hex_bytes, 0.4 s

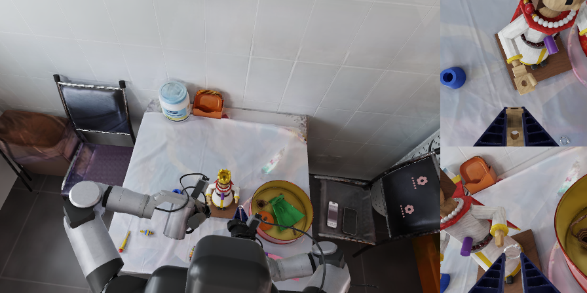R 111 1117 331, -1 33 94, 90 42 -14, 19. L -52 1067 333, 19 88 43, 91 0 -42, 17. Camera 1264, 2 87 49, 100 -2 0

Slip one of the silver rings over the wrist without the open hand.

7BD7768078B28CF88ED9E800800800800800800FFF
